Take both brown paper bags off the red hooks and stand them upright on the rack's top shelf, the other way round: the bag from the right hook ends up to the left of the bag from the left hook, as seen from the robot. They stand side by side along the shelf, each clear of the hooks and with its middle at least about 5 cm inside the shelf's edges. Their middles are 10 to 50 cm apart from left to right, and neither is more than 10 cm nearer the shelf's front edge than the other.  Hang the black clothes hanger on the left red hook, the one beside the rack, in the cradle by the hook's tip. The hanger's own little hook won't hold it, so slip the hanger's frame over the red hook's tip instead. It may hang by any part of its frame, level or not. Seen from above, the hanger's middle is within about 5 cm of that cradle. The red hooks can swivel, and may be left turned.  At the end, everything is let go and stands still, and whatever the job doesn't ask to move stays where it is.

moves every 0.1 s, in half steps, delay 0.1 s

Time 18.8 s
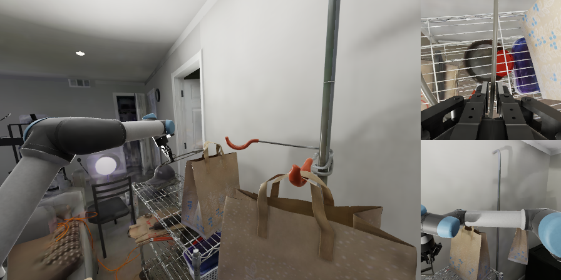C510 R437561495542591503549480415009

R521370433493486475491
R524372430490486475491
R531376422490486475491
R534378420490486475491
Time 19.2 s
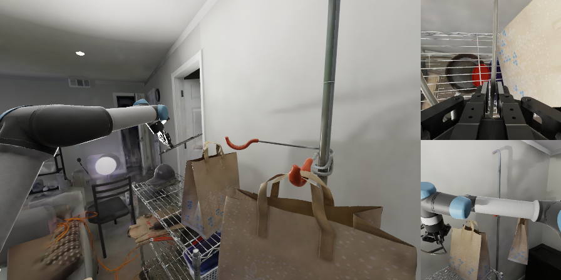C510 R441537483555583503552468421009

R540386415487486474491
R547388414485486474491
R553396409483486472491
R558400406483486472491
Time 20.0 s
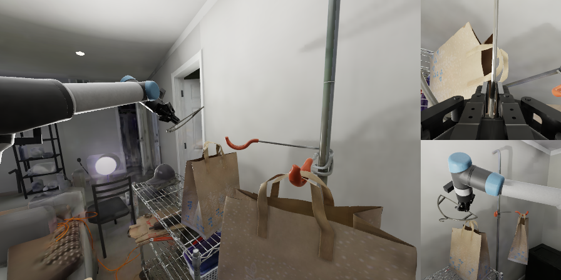C510 R460501449579562500549437440009

R581458383471488477491
R582468382470490478491
R581492377465492479491
R579502377464492480491
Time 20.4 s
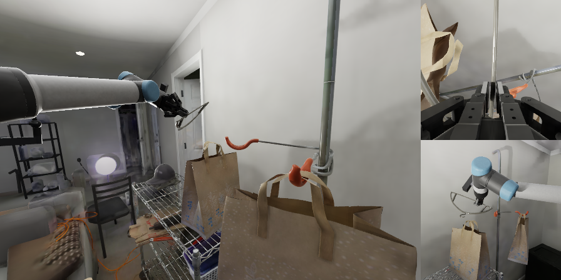C510 R475494428587549496543420457009

R572524375464494483491
R570532376465494484491
R558544383469494486491
R551546391470494488491
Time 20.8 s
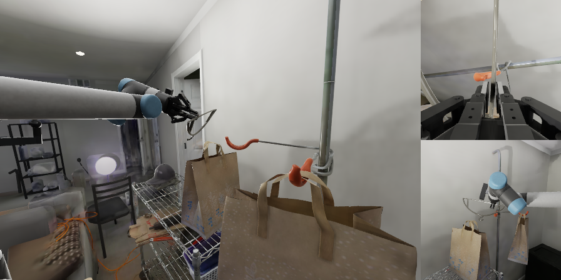C510 R487499406592538490535409477009

R536542410475496491491
R530536425478496492491
R518524452486498496491
R515518468490498497491
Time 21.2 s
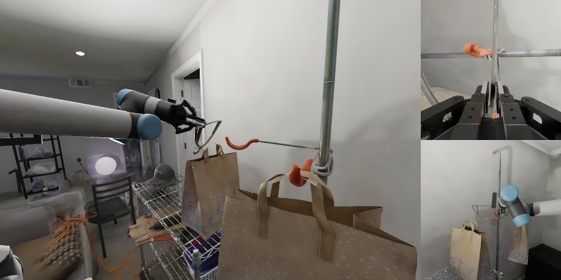C510 R492506391594532488531405491009

R507508487
R505506493
R501504502
R501504502
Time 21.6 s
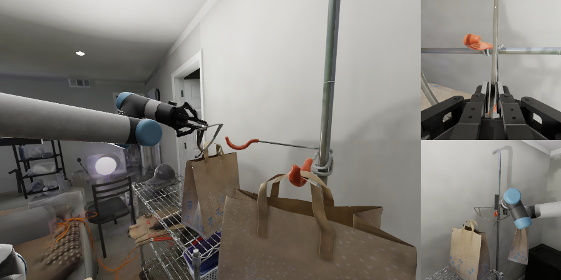C510 R493507390594531488531405493009

R501504502
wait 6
R512502496499500496491
R525504490498500491491
R555510479496500485491
R576514473494500482491
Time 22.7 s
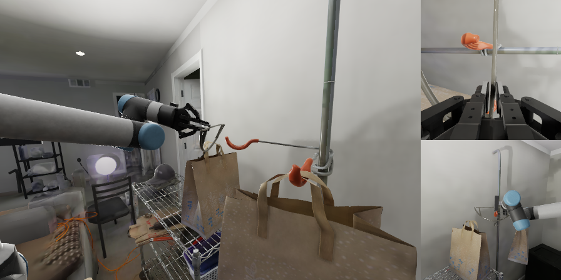C510 R497507388596527487526404493009

R583526470492500481491
R576532473492498481491
R558544480495498484491
R544550485496500488491
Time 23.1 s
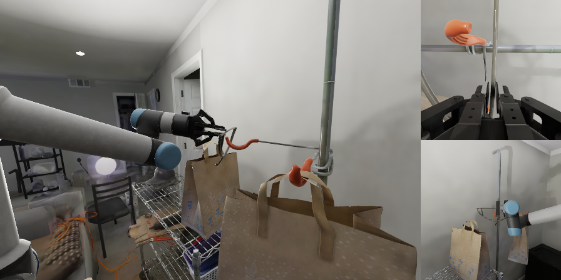C510 R511513383598514487514401498009

R529556492497500492491
R523556494498500494491
R513540497
R509526498
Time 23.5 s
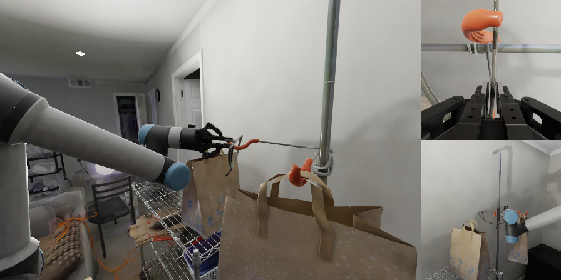C510 R516522382599510487510400499009

R503510500
R503508500
R501502502499500498491
R503502500
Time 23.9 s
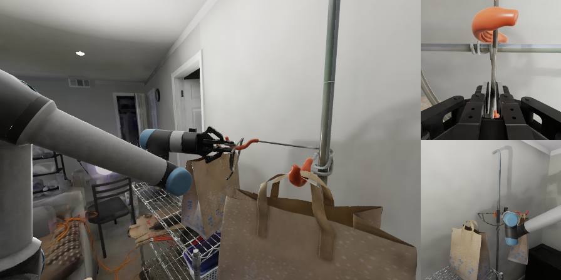C510 R516524382599509487509400499009

R501502502499500498540
R500500500500500500540
R500500500500500500540
R500500500500500500528
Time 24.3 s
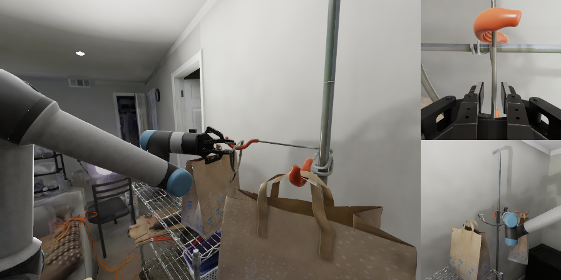C510 R516524382599509487509400499034

R500500500500500500516
R500500500500500500505
hold
hold
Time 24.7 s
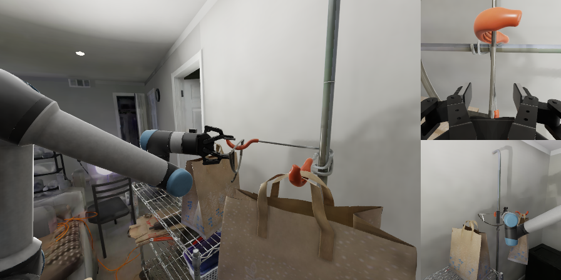C510 R516524382599509487509400499050

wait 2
R487498503
R474498503
R445492498506504501500
R424486491512506499500
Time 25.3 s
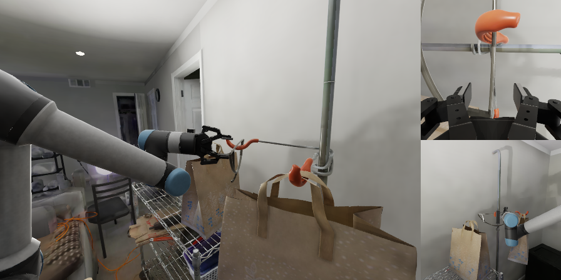C510 R512524382599509486509400499050

R435476462530518499500
R459472435546528500500
R480468416557536501500
R480470416558536500500
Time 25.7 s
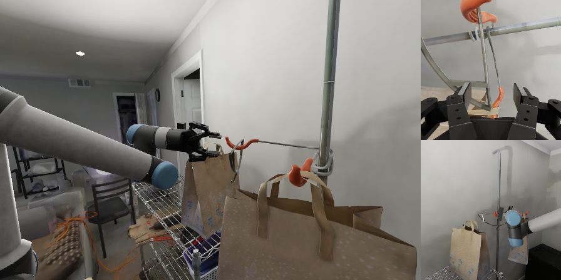C510 R503520373596515474508404474050

R485472420558536500500
R488476423560536499500
R494480428558536500478
R497484431561538500478
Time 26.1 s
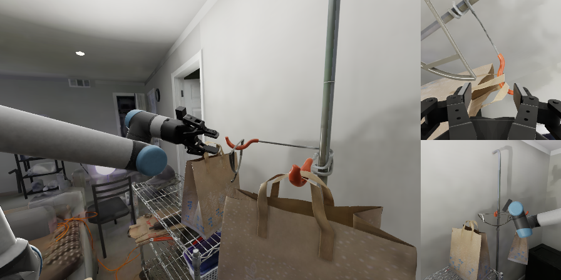C510 R501516359588527461498420441047

R504490438561538500481
R507494444560538499500
R514500450560536499500
R518502455560536499500
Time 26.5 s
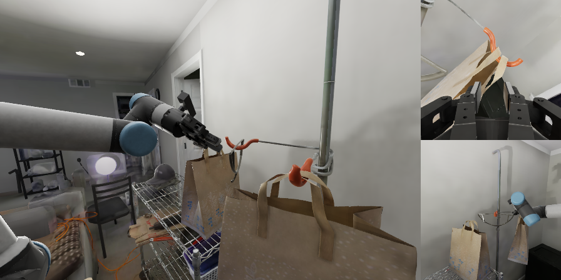C510 R503516349578544454482446418028

R523508459561536500500
R526510462558536500500
R524510466556534499500
R521508468553532499500
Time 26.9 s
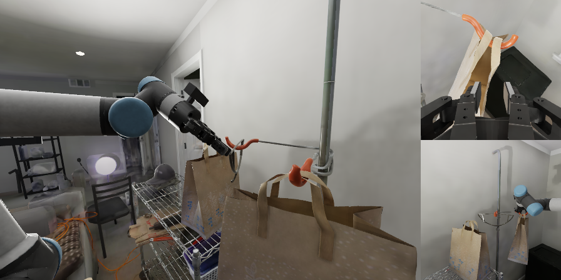C510 R507519342567560457462478410028

R517504474543526499500
R514504479534522498500
R509500485522514498500
R505500491516510500500
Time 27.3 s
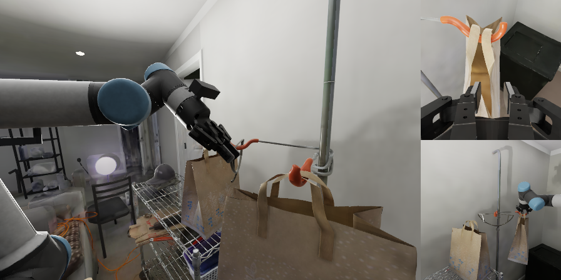C510 R510521338561570463449499414028

R502496496507504499500
R502494499
R500494500
R499496498
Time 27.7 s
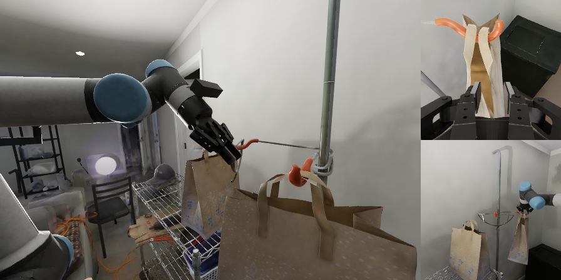C510 R510521338561571464448502415028

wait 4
R506510498
R512524496
R528556491
R540580486
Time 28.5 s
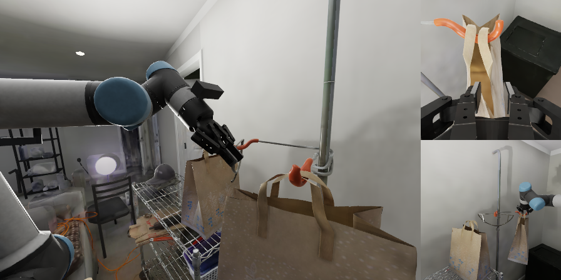C510 R512524337561570464448502415028

R546588481
R545578480
R543566477
R544562475
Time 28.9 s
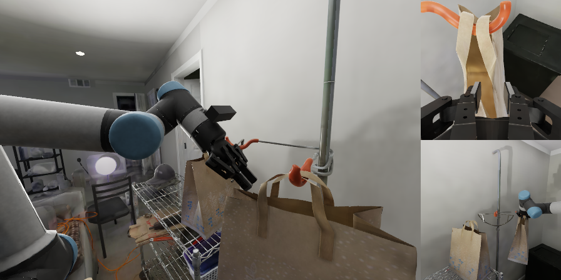C510 R520537333561570464448502415028

R532548480
R523536487
R509520495
R506512498
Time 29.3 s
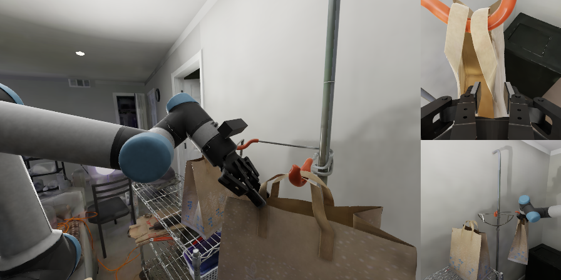C510 R525543330561570464448502415028

R500508500
R500508500
R500506500
R500506500
R500504500
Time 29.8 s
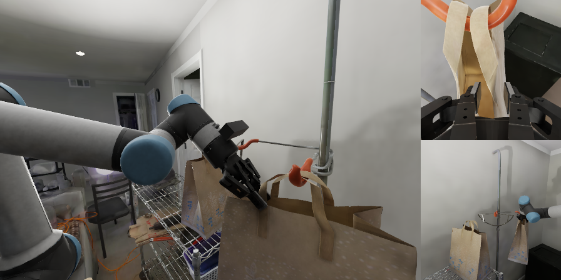C510 R525544330561571464448502415028

hold
hold
hold
R500500500500498500472
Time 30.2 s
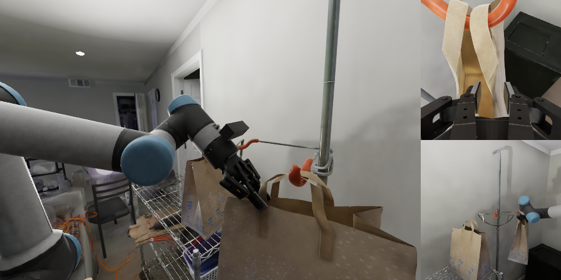C510 R525544330561571464448502415028

R500500500500498500472
R500498500500498500475
R500496500500500500490
R500496500500500500492
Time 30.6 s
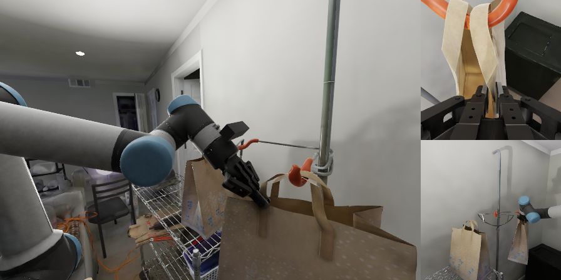C510 R525544330561571465448502414008

R500496500500500500492
R499484498500500500492
R498474497
R495454494
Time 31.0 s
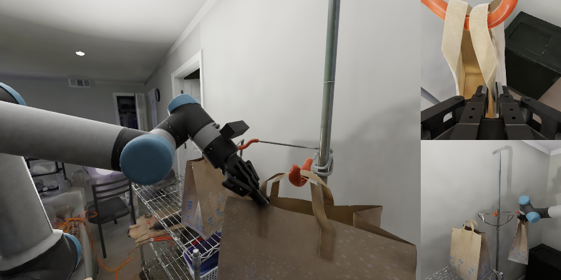C510 R525542330561571464448502414008

R494444492
R494448492
R495464494
R498482497
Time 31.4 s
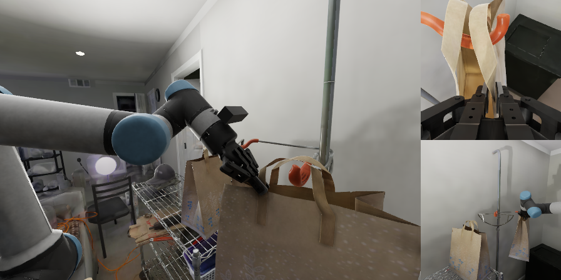C510 R524535329561571464448501414008

R500490497
R502494499
R502494499
R500496500
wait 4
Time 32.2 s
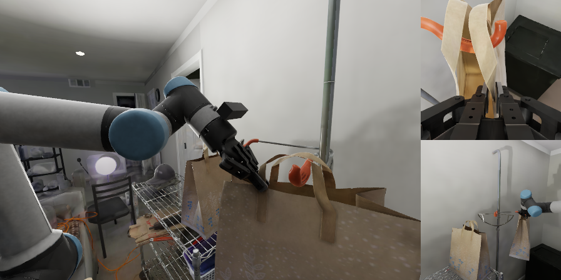C510 R524533329561571465448502414008

R491496489
R483496478
R461494454
R446494435
R434492422
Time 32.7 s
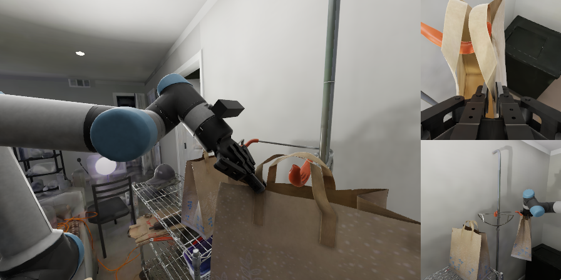C510 R518532322561571465448502414008

R434492420
R425492447500504500492
R416492474500508500492
R415494544500516500492
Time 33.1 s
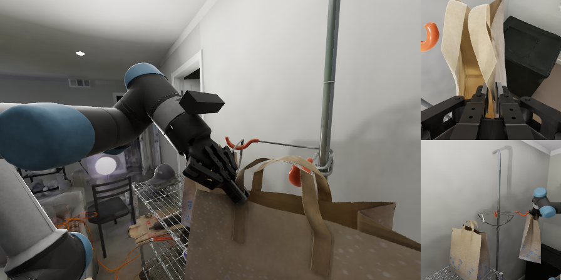C510 R505529312561570463447502416008

R421498590500522503492
R422500628498524501492
R423498625498522501492
R417498624500518500492
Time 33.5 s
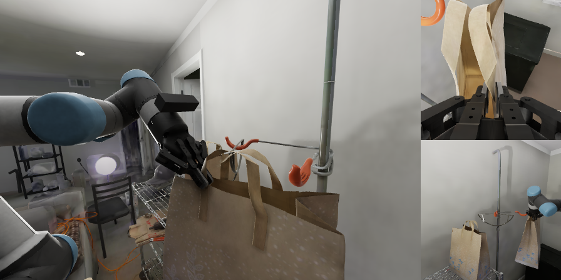C510 R490529330555571455436501424008

R417496624500518500492
R412498621500514500492
R412498618499512498492
R406500613500508500492
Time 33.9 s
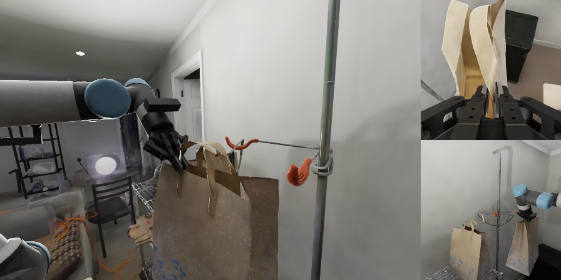C510 R475528352550571451429502430008

R403498612500508500492
R400500609
R397500609
R394502604
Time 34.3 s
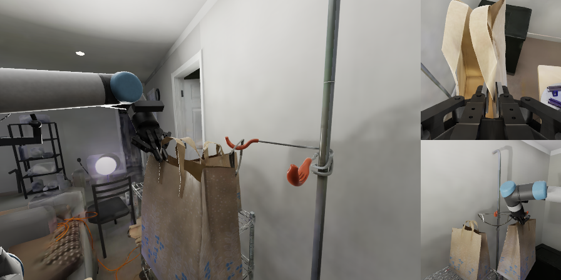C510 R457527371548571449426502433008

R391502604
R390504602499498498492
R390504602499496498492
R390504602
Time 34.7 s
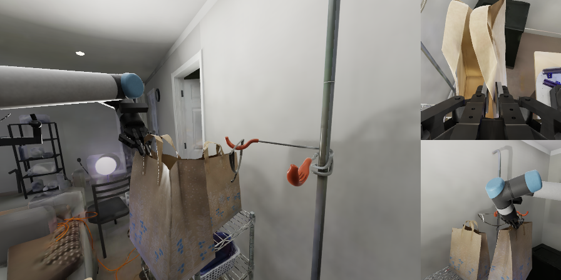C510 R437527390549571449427502432008

R390502602498496501492
R390504602498494501492
R390504602498492501492
R391504604500490500492
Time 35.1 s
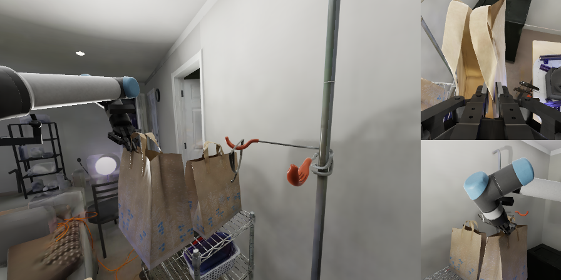C510 R417527408551571451429502429008

R392504605500488500492
R393504607500482500492
R395506609499478498492
R407506611499466498492
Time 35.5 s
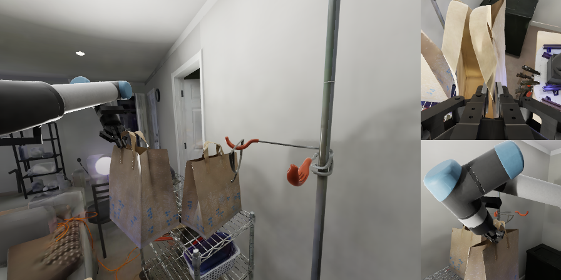C510 R398527427555571457437502422008

R420506614499458498492
R469508616498446501492
R509510618498442501492
R560514611498440501492
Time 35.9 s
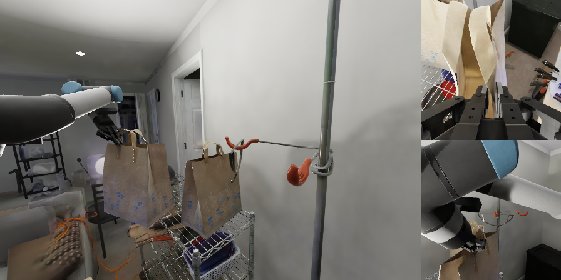C510 R390528447565571475463502407008

R577512605500442500492
R599510593500446500492
R603508589500448500492
R611510583501450502492
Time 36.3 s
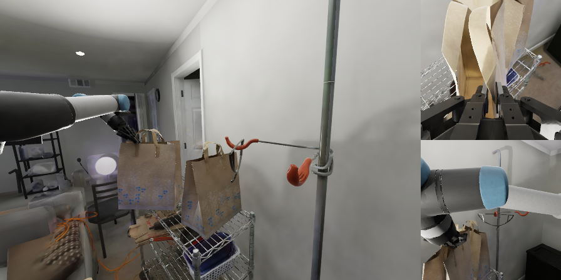C510 R405530466569572500497502400008

R613512582501450502492
R614512580501450502492
R612510580500452500492
R602514575498454501492
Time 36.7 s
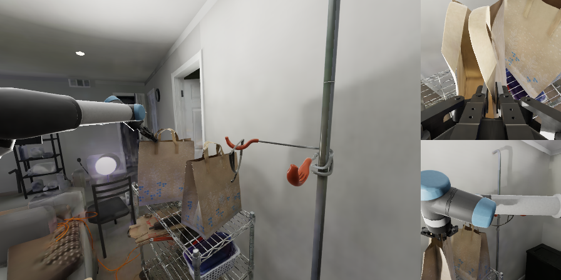C510 R426531481565572523528504404008

R593520569498458501492
R572540553498468501492
R555556541498476501492
R531570524498488501492
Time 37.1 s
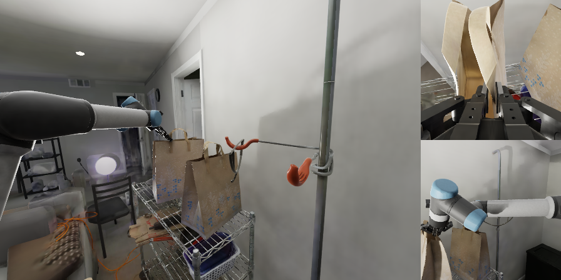C510 R440535491558573536549505413008

R520570515498492501492
R507556505
R504540502
R500524500
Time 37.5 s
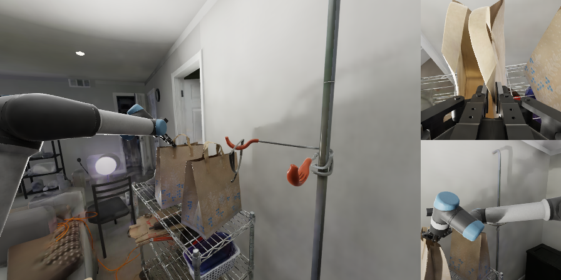C510 R442543493557573539552505414008

R500520500
R500516500
R500516500
R498516501497500500522
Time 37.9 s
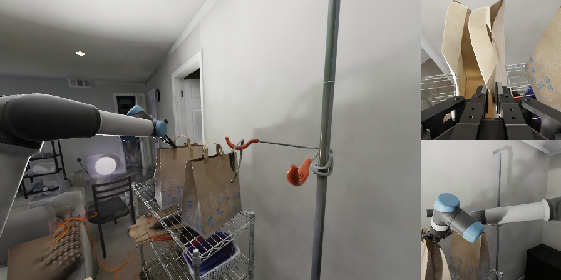C510 R442544493557573539552505414008

R498514501497500500522
R501514502497500500522
R501512502498500501511
R501510502
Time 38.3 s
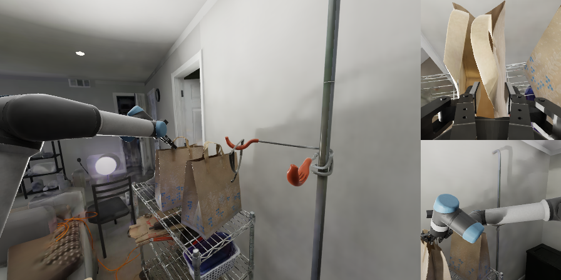C510 R442545493557573538552504414030

R498508501
R500504500
hold
hold
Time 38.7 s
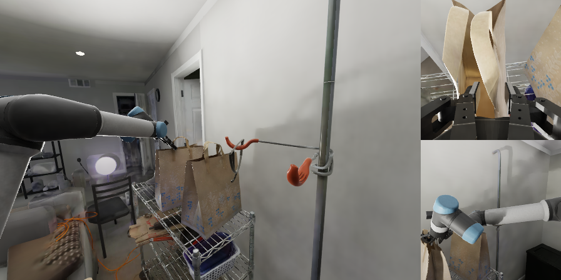C510 R442545493557573538552504414030

hold
R493492495
R485480491
R467454478
R454432468
R443408461502500499540
R441400460502500499540
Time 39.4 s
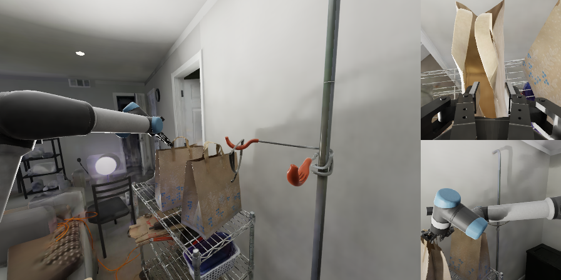C510 R435537489556574537552503414033

R439392459502500499540
R439392459502500499540
R450404466503500500528
R458418472503500500516
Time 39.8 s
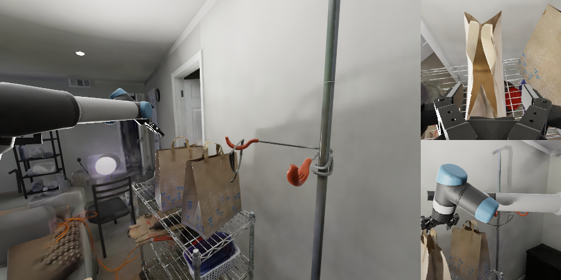C510 R425520482557574537552503414081

R474442480
R480456485
R491474492
R493482495
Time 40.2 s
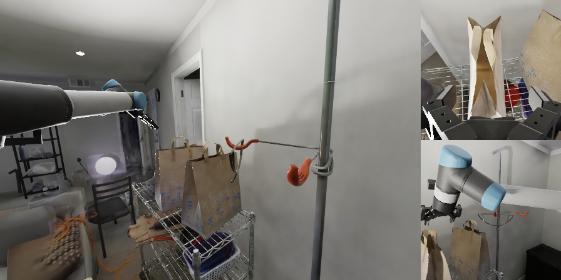C510 R421513480556574537552503414085

R498486497
R499488496
R499488496
R499490496
R499492498
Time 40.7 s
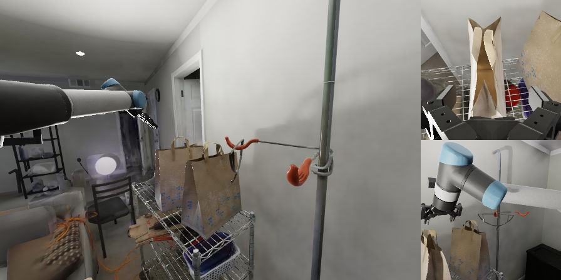C510 R421513479557574537552504414085

R499494498
hold
hold
hold
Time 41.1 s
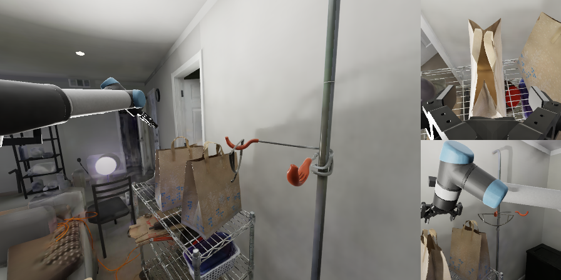C510 R421512479557573538552504414085

hold
hold
hold
hold
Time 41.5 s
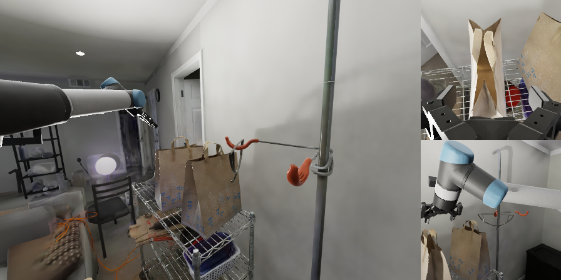C510 R421512479557573538552504414085

hold
hold
hold
hold
